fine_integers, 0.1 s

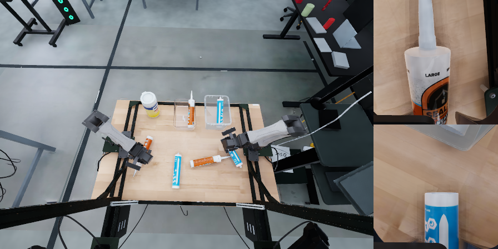R -9 -299 19, 31 14 -94, 44 -90 1, 66. L -39 319 21, 6 14 -99, 29 94 15, 68. Camera -291 23 1052, 41 0 -91, 2 -100 2
-892,-29879,1885,-29480,-6853,-5162,6638,-3878,31927,2144,4604,30621,2333,6816

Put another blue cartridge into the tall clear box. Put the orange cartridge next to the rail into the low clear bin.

-888,-29896,1864,-29492,-6864,-5163,6648,-4104,31824,2163,4518,30778,2227,6948
